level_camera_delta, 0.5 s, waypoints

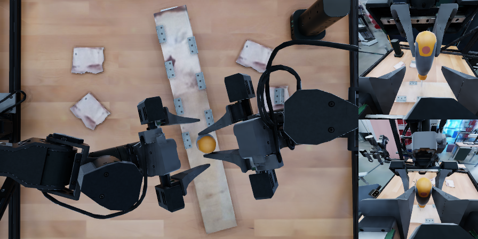R 47 483 -30, -86 46 -22, -25 0 97, 31. L 32 524 -33, 90 39 20, 22 0 -98, 77. Camera 750, 0 100 2, 100 0 0

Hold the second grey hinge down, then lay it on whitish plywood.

R500500500500500500487 L472600493503500507501
